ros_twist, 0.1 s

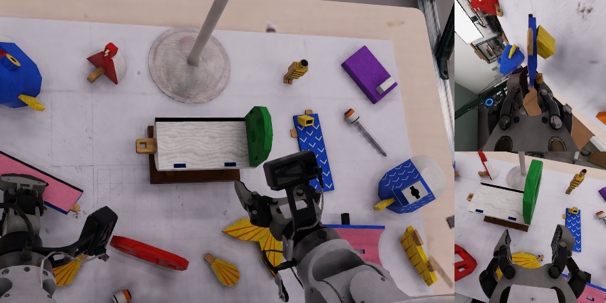R 322 -89 86, 80 21 -56, 27 -96 3, 89. L 322 269 53, 84 6 -55, -54 23 -81, 7. Camera 147 199 852, 26 -28 -92, -8 -96 27

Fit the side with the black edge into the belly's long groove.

right_twist: {linear: {x: 0.000, y: 0.000, z: 0.000}, angular: {x: 0.00, y: 0.00, z: 0.00}}
right_gripper: {position: 0.089}
left_twist: {linear: {x: 0.020, y: -0.018, z: 0.048}, angular: {x: 0.22, y: -0.01, z: -0.37}}
left_gripper: {position: 0.000}
